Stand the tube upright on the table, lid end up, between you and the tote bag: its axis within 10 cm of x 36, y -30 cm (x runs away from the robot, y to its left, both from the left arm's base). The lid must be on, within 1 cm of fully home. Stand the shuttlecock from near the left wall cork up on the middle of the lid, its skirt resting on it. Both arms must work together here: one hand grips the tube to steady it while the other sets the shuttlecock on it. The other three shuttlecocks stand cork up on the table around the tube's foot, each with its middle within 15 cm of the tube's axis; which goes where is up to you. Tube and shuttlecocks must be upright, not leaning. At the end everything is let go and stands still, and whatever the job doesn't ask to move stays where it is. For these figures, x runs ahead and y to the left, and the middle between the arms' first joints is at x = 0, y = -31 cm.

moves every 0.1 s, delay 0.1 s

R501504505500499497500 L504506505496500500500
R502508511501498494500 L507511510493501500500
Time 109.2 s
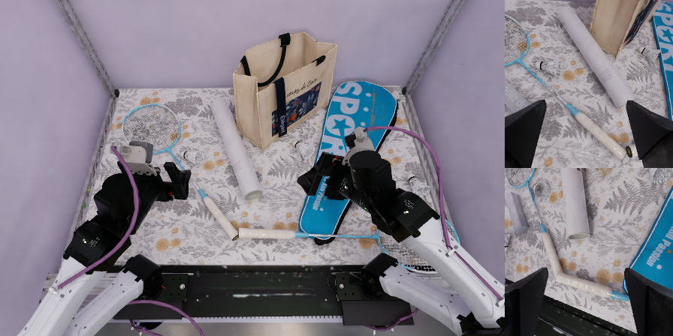C559 R537681352457550575585549516084 L450671353526525593596480479084

R503514520501496488500 L513520518486501500500
R503517527502494484500 L518524524483501499500
R503517532504491482500 L522523527480501497500
R502513536506489482500 L524517528481500495500
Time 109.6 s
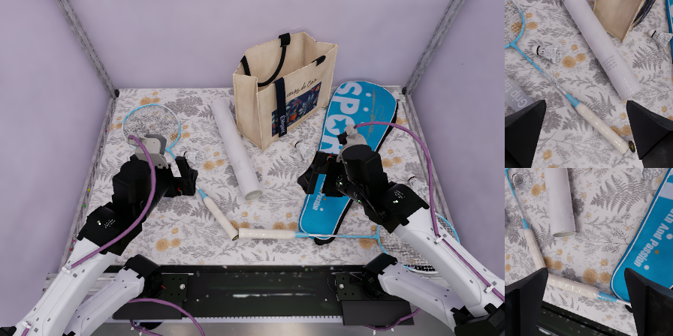C559 R538689356462558572590540515084 L453681358525541588596481482084

R501503531508490486500 L519505522487500493500
R500498534510489486500 L519504522487498493500
R499496538510488486500 L519507523486498493500
R498493536510489488500 L518500522489498493500
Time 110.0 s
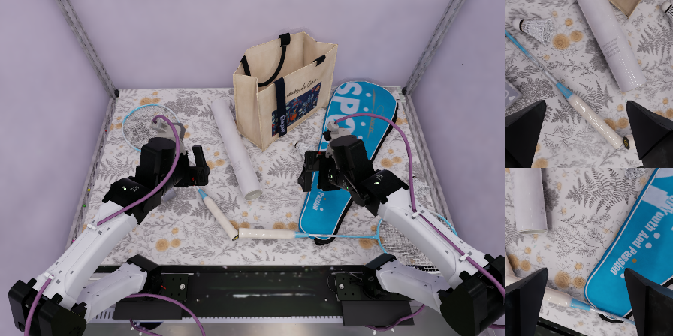C559 R540698363467567567595524522084 L459690365524559577597477487084

R500498539509488486490 L518507524486497494500
R500500540508487485490 L518511523484496494500
R499496536508489488493 L516503521487496494500
R500500540508488487500 L518509523485495495500
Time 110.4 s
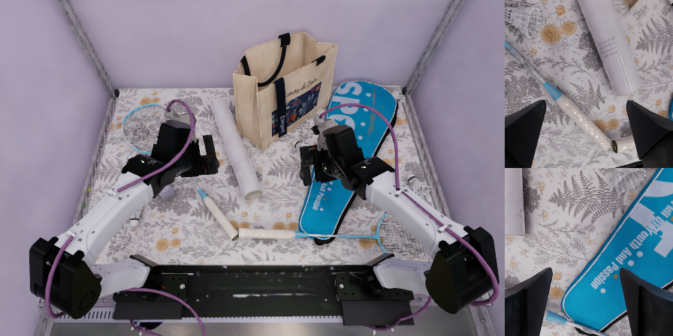C559 R541704372472572564594509531074 L465697373524571566596474493084

R501502540507486485500 L518513522482494495500
R500497537507488488500 L515507520486495496500
R500501541506487487500 L516512522484494496500
R501504541506486486500 L515515519482493496500
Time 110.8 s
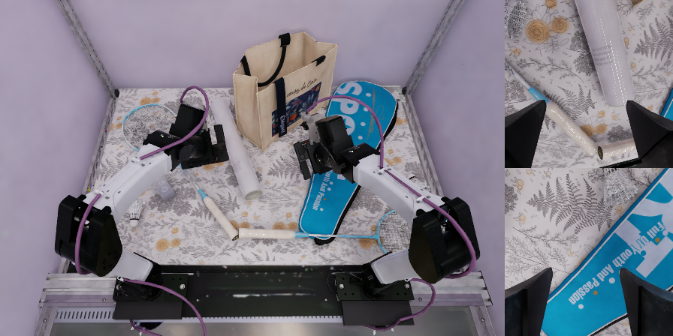C559 R542709380475576560591497541074 L470703380523581554596472502084

R500500537506488489500 L513507518485493496500
R501504540505487487500 L515513520483492496500
R502504539504486487500 L513514516481492497500
R501499537505488489500 L512508515484493497500
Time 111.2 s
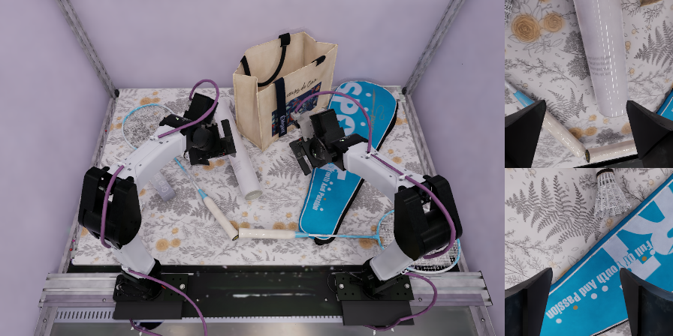C559 R543715388479580557585486551074 L475709386522589541595471511084

R503502533504488490500 L511510514485493498500
R503502527503489491500 L508509507485493498500
R502500528503490491500 L508505509487493498500
R501497522503492494500 L505502506490495498500
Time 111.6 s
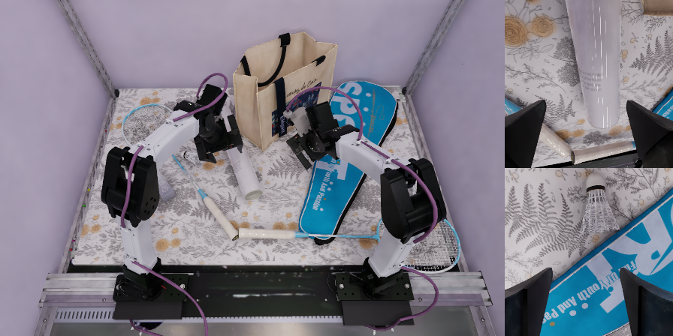C559 R544719396481582555578478559074 L479714392521593529594473520084

R501497517502493494500 L502502503490495499500
R502497514502494495500 L502500502491495499500
R502497516501495495500 L503498505492495499500
R502498516501495495500 L503500504493496499500
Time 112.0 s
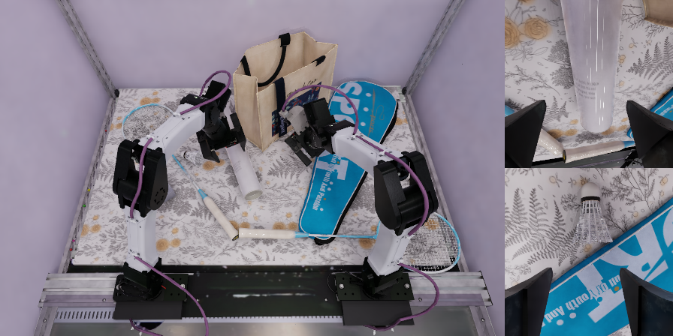C559 R544721400482582554573475564074 L481717394520595522593474525084

R503497513501496496500 L501500502493496499500
R503497512501496496500 L500499502494496499500
R503496512501496496500 L501499503494496499500
R502496513501496497500 L501498503494496499500
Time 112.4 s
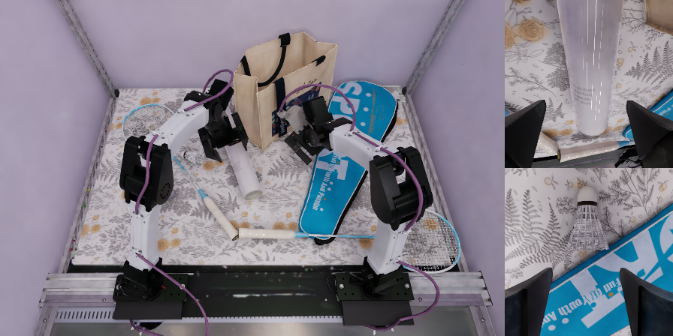C559 R544722403483584552570473567074 L482719395520596518593475529084

R502496510501497498500 L500497502495497499500
R502495508 L499496500496498499500
R501493506 L498495498497498499500
R500493506 L498494499
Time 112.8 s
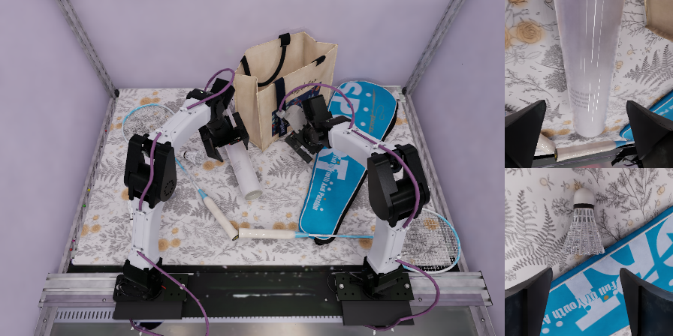C559 R544723404483584552568472568074 L483720396520597515592476530084

R500493506 L498494500
R500493506 L498494500
R499493506 L498494500
R500493506 L498494500
R500493506 L498494500
R500493506 L498494500
R500493506 L498494500
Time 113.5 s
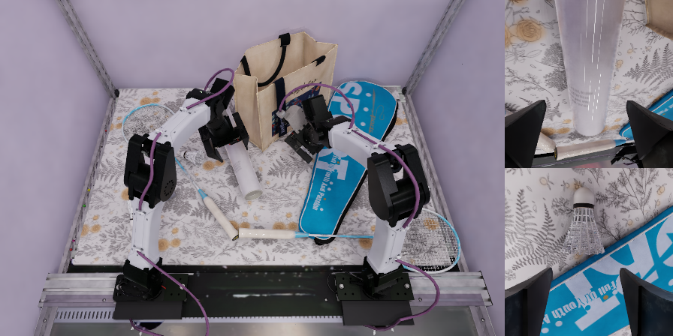C559 R544723404483584551568472568074 L483719396520597515592476531084

R499493506 L499496500
R499493505
R499496503
hold
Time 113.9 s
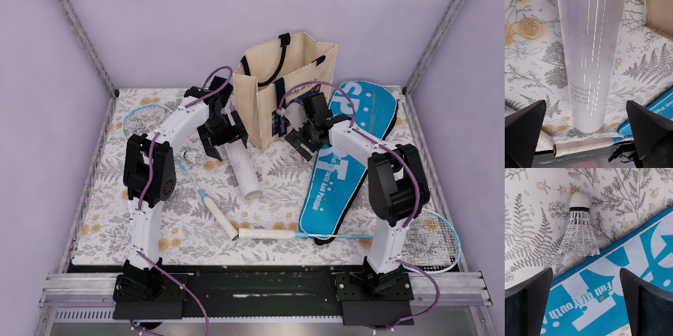C559 R544722406483583552567471568074 L482718396521597514591476532084

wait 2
R500506502501501500500 L503507502
R500513503 L506513504
R500522504501503500500 L508523507501499500500
R500529503502504500500 L511528509
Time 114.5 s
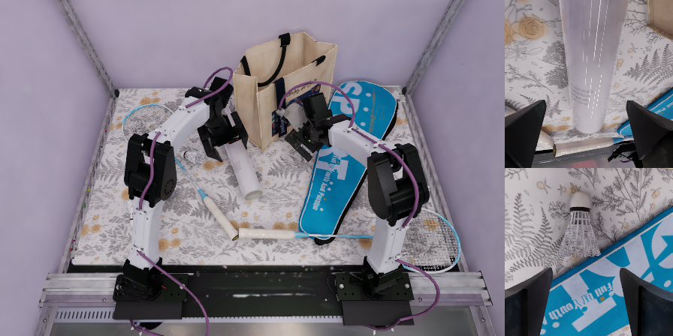C559 R544723406483584552567471568074 L482720396520597513591477533084

R501526501501504500500 L509522509503499499500
R501524499501504500500 L508524506
R502517502502505500500 L507525503502499500500
R501515502503505500500 L507526502
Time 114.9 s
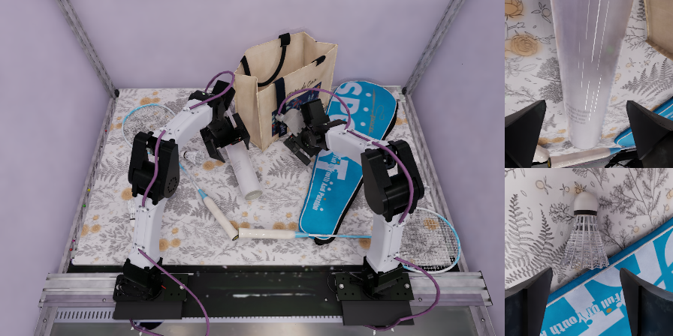C559 R544729406483584552568472568074 L484725399521597515590475535084

R503515500502505500500 L507526501
R503515499502504500500 L507522500
R503513499502504500500 L506520500
R503511499502503500500 L505518499
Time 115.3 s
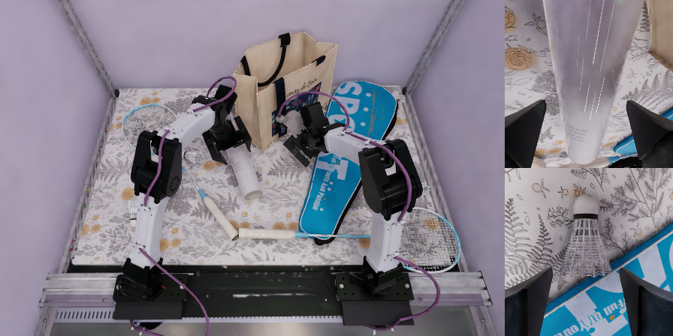C559 R544732407484583553569471567074 L485730400521597515590475535084

R503509499501503499500 L504518499
R503508498501503499500 L504519498
R502507498501503499500 L503518497
R503506498501503499500 L503515496
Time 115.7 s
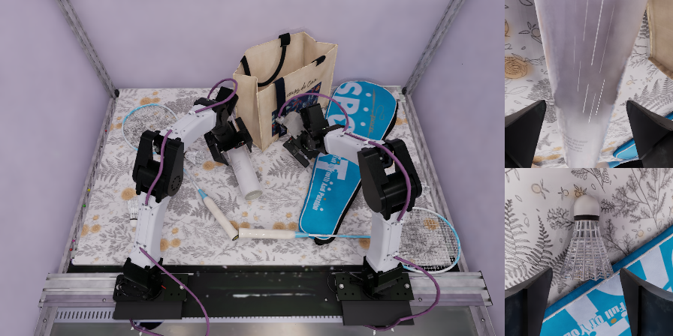C559 R544733407484583553569471566074 L486732401522596516590474535084

R503506498501503499500 L502512496
R503506498500503499500 L502510496
R503507498500503499500 L502510496
R503506498500503499500 L502510496
R503506498501503499500 L502510495
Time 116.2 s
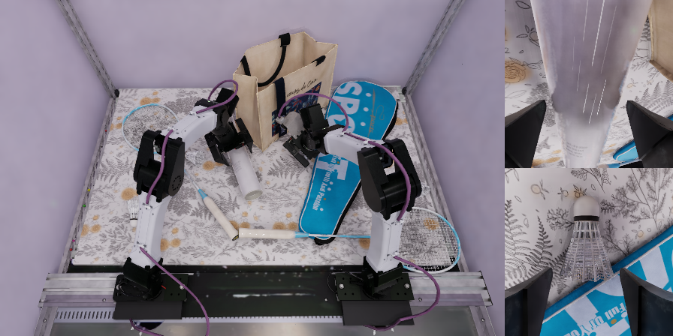C559 R544733407484583553569471566074 L486733401522596516590474535084

R503504498501503499500 L501509495
R503504498501503499500 L502509495
R503504498501503499500 L501509495
R503504498501503499500 L501509495
R503504498501503499500 L501509495
R503504498 L501509495
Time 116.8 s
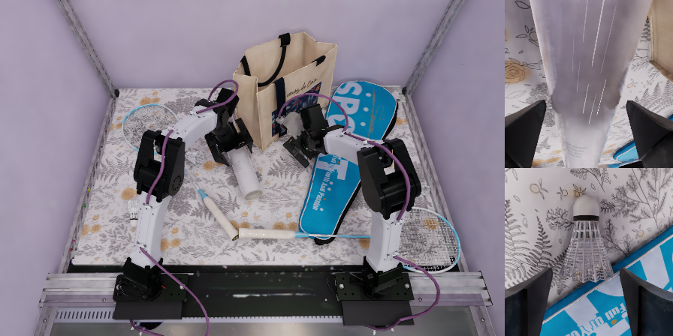C559 R544734407484583553569471566074 L486734401522596516590474535084

R501503498 L501509495
L501508496
L501504499
hold
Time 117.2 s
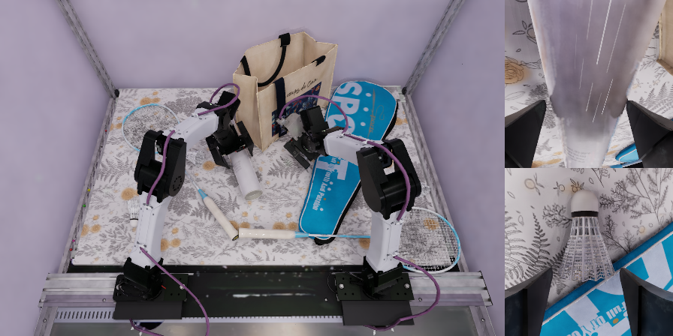C559 R545735407486583554570470564074 L487736399521597515590475535084

L499500502
L498501501
hold
hold
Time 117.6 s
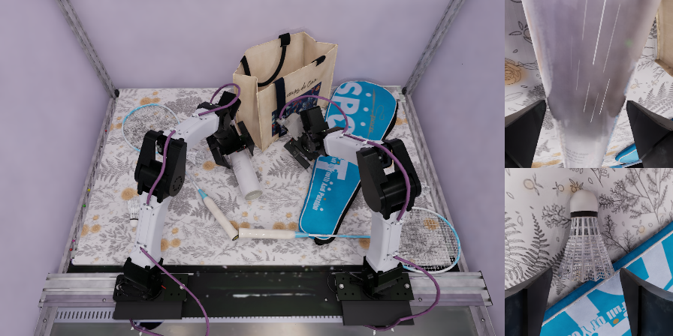C559 R545735407486583554571470564074 L487736400522596515590474535084

hold
hold
hold
hold
hold
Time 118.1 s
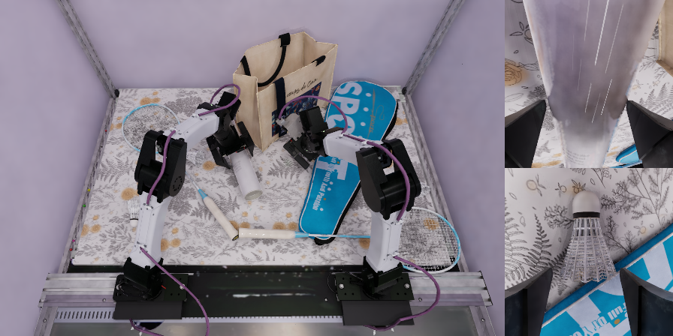C559 R545735406486583554570470564074 L487736400521597515590475535084

hold
hold
R501499500500500500460 L500499500500500500460
R501499500500500500460 L500499500500500500460
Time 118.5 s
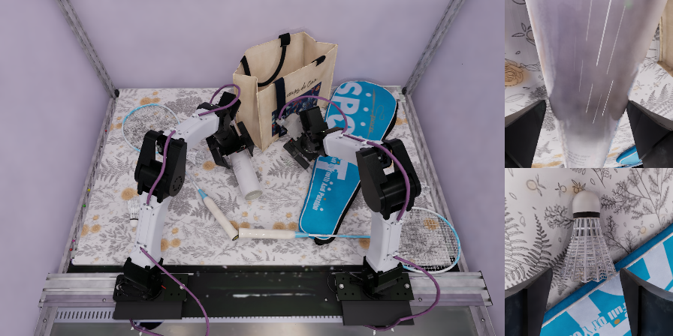C559 R545735406486583554570470564069 L486736400521597516590475535079

R500499500500500500460 L500499501500500500460
R500499500500500500460 L500499500500500500460
R501499500500500500460 L500499500500500500460
R501499500500500500460 L500499500500500500460
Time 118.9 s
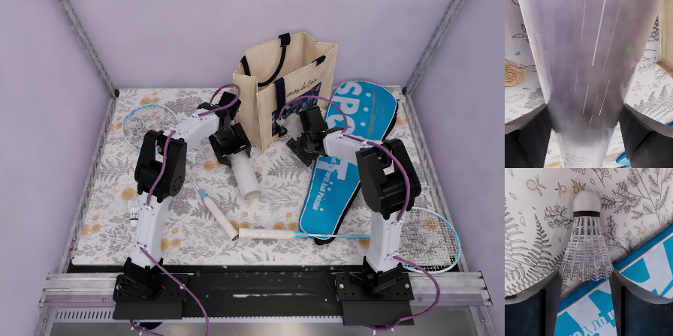C559 R545735406486583554570470564050 L486736400521597516590475535064

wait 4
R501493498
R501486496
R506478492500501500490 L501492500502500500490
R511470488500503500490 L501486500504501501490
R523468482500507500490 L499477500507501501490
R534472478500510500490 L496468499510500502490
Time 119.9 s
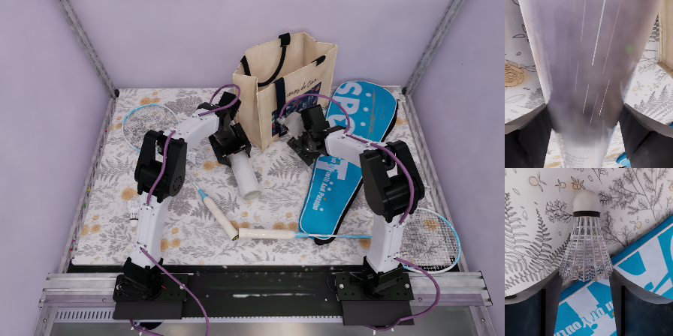C559 R545730405486582555571470564050 L486736400520597516590475535064

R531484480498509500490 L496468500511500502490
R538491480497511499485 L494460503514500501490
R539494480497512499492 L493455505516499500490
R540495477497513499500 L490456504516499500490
